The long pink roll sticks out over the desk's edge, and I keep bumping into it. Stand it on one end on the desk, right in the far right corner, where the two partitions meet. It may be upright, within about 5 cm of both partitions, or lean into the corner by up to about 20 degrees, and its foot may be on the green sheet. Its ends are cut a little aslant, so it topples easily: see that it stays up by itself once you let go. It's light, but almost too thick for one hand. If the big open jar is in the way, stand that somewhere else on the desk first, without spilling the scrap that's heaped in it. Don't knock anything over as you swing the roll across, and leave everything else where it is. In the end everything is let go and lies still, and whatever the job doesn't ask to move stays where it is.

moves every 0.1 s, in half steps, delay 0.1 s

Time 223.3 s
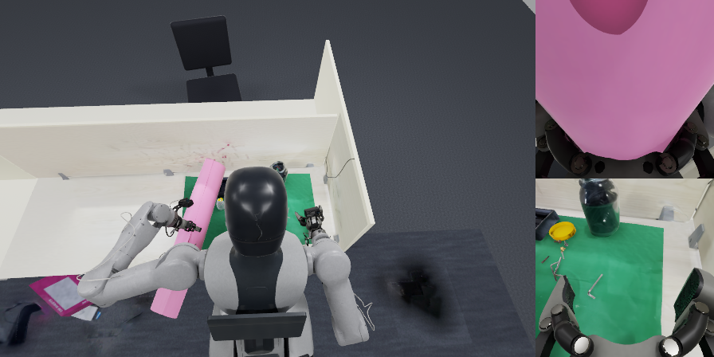C562 R553815380475524594597500526120e578775246 L416812348542591501587460471111e364738276

L594432529521538498490
L594432529518536500490
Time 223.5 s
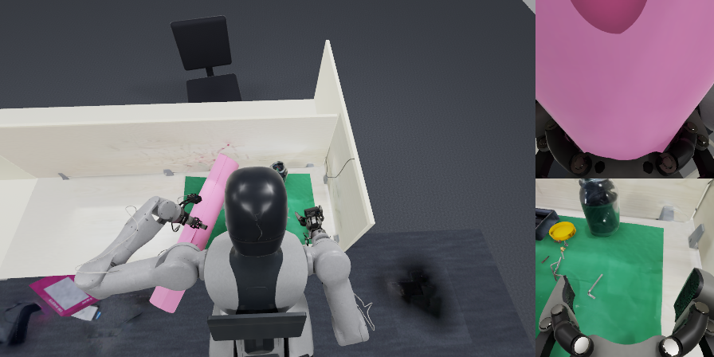C562 R553815380475524594597500526120e578775246 L426805351543590502582462457111e363731283

L592434529518534500490
L588436530518532502490e527380597
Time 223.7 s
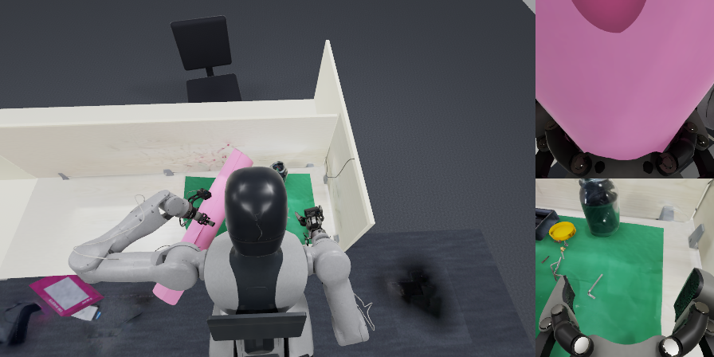C562 R553815380475523594597500526120e578775246 L436798355545589503575464445111e362718294

L588434530518528500490e533416578
L593430537522524494490
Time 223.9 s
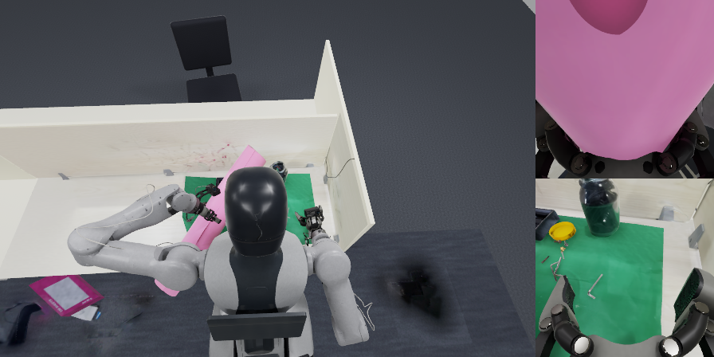C562 R553815380475523594597500526120e578775246 L445792358545589504569467436111e365706303

L590430538522522492490
L587428542522516490490
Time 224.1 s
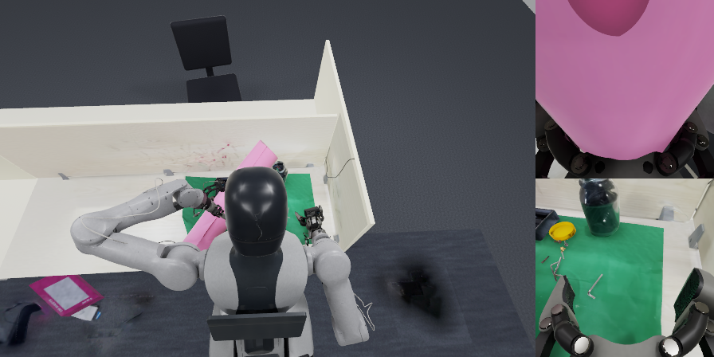C562 R553815380475523594597500526120e578775246 L454785361548587507563471428111e369700310

L587428546522512490490
L586426550523508488490
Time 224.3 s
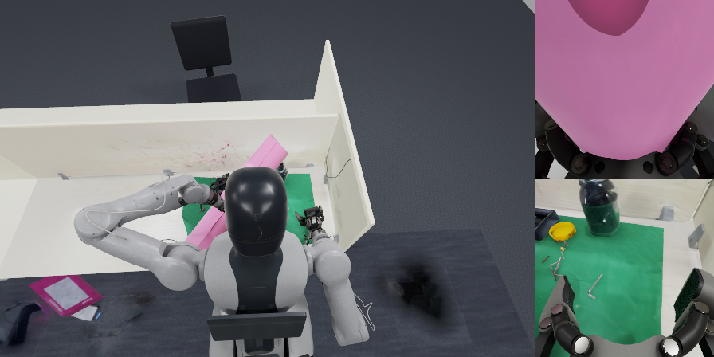C562 R553815380475523594597500526120e578775246 L463778366552585510558474423111e373695315

L584424551523506486490
L584424551523504486490
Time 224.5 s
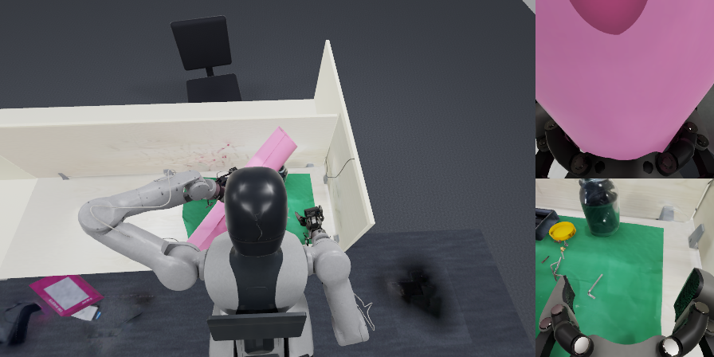C562 R553815380475523594597500526120e578775246 L472771371556581516555477420111e376691319

L584424551524502484490
L584422549524504484490
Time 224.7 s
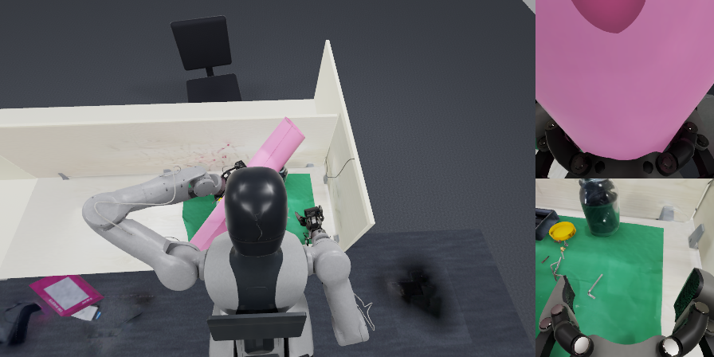C562 R553815380475523594597500526120e578775246 L481763376560577521553481418111e380688322

L584424549523504486490
L586422550524504484490
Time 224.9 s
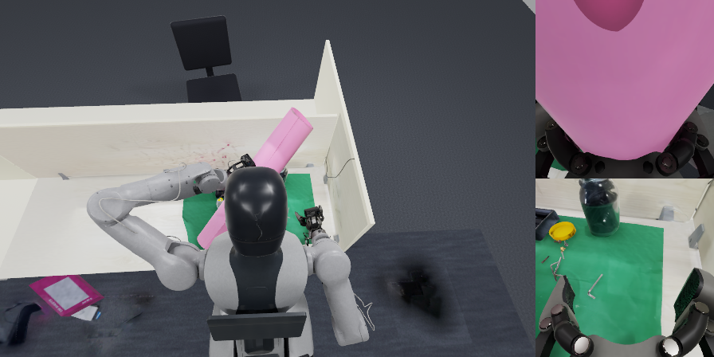C562 R553815380475523594597500526120e578775246 L489756381565571527552485416111e384686325

L586422548524504484490
L584424549524502484490
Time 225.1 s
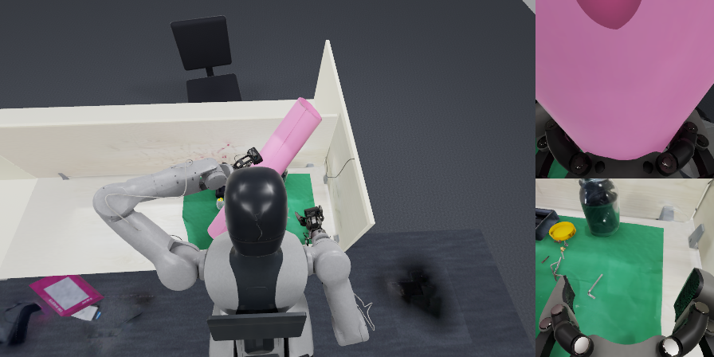C562 R553815380475523594597500526120e578775246 L498748386569565531550489414111e389683329

L586424550522502484490
L577444544517502487490
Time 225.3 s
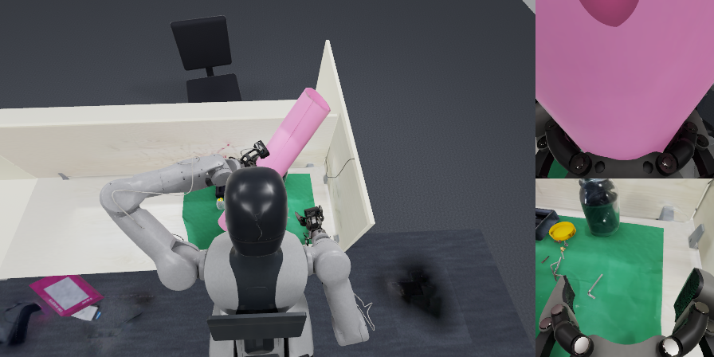C562 R553815380475523594597500526120e578775246 L506741391573559536549493413111e394682332

L566460538515500489490
L560468535514500491490
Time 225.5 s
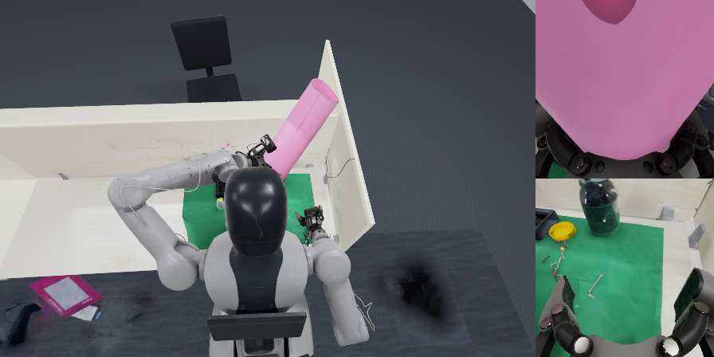C562 R553815380475523594597500526120e578775246 L514736396575553539548496413111e399681336

L544476525509500494490
L544486527507498493490
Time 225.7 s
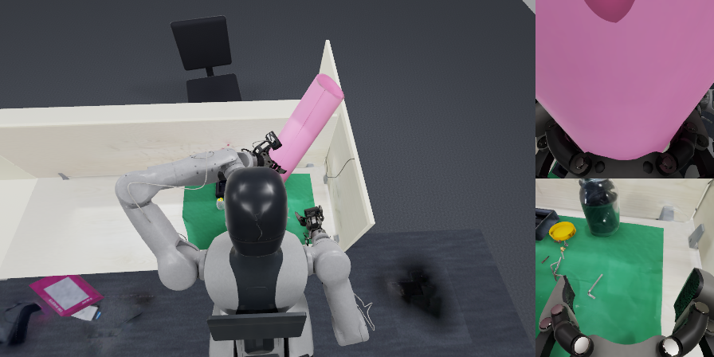C562 R553815380475523594597500526120e578775246 L519734399576550541548498412111e403681338

L556490536510496490490
L564490537510498490490
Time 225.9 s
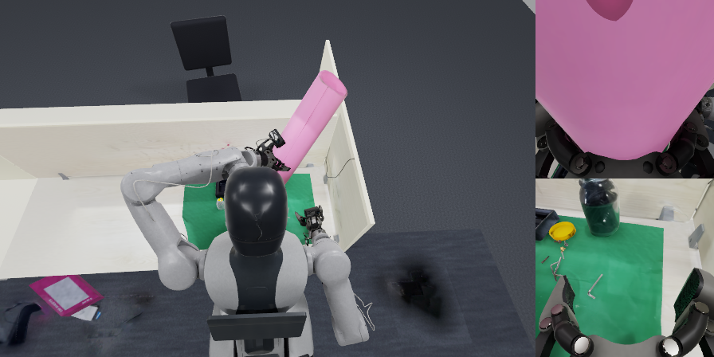C562 R553815380475523594597500526120e578775246 L524733402577546544550499413111e406681341

L562500535508496491490
L562508539508494491490
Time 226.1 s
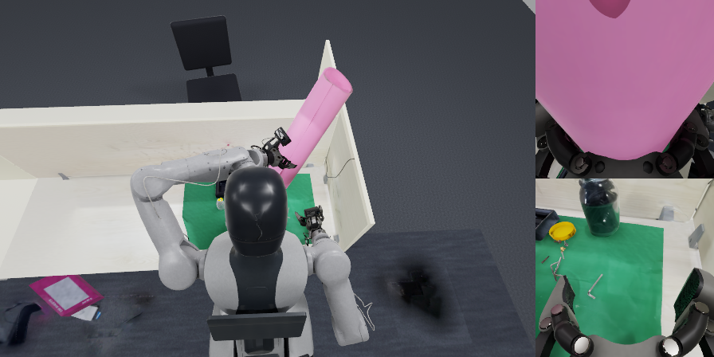C562 R553815380475523594597500526120e578775246 L530733406578542546551500414111e412683345

L562514535506496491490
L560516536506494491490
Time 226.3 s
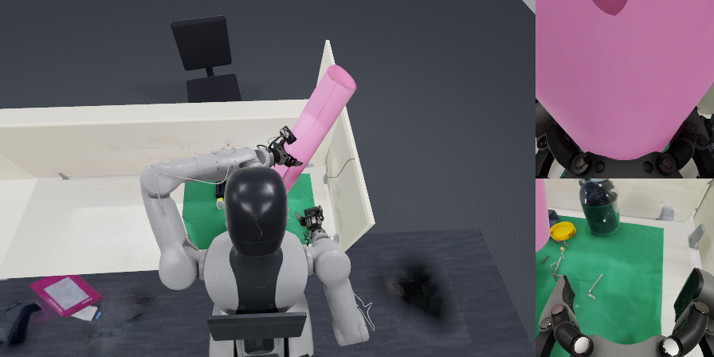C562 R553815380475523594597500526120e578775246 L536735410578539549552501415111e418685348

L558518536506492491490
L559520532504494493490
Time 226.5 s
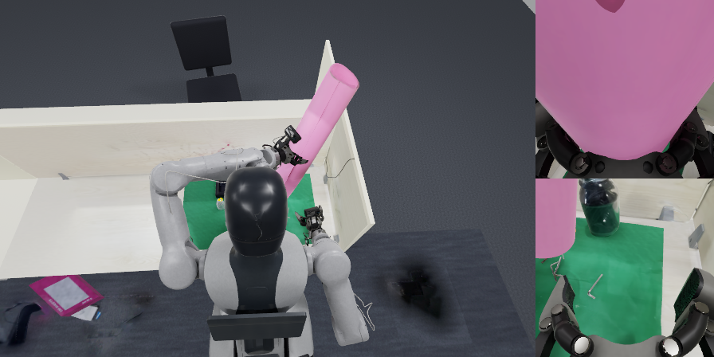C562 R553815380475523594597500526120e578775246 L540736413578536551554501416111e422687351

L558520534504494493490
L560520536504492491490
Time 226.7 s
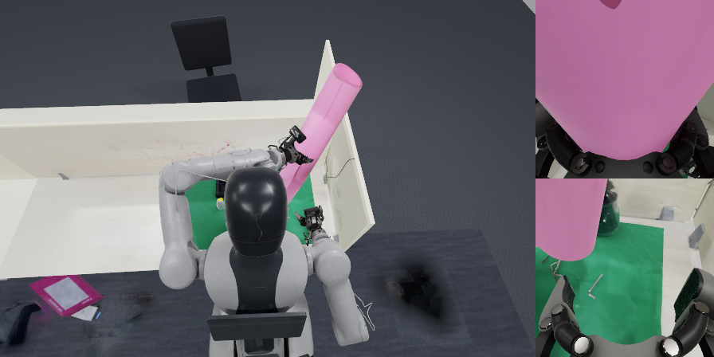C562 R553815380475523594597500526120e578775246 L548739417578533554557500418111e430692354

L558520536504494491490e567534513
L558520536505494493490e567536509
